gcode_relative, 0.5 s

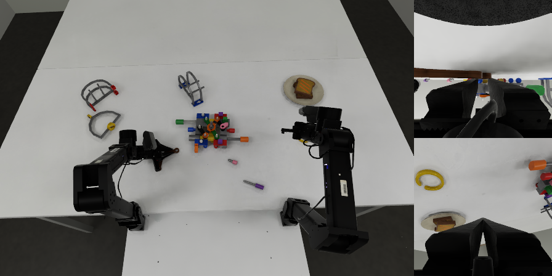R 272 -308 160, 64 16 -75, 1 98 21, 0. L 272 170 12, 25 -83 -49, 96 29 0, 15. Camera -170 9 908, 49 0 -87, -3 -100 -2

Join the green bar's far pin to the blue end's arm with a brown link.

T2 G91 G1 X0.3 Y-0.2 Z38.2 A-0.3 B-0.1 C0.1 S0.0
